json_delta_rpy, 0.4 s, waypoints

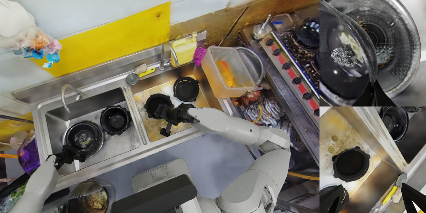R 423 -132 434, 33 38 -86, 56 66 50, 79. L 467 433 187, 32 -12 -94, -78 53 -34, 4. Camera 213 -40 1312, 28 -10 -95, -35 -94 0

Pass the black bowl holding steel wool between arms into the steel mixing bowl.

{"right": {"position": {"x": 0.2, "y": -0.1, "z": 0.2}, "grip": 0.89}, "left": {"position": {"x": -0.4, "y": 7.6, "z": -36.1}, "rotation": {"roll": 0.5, "pitch": 0.2, "yaw": 0.1}, "grip": 0.00}}
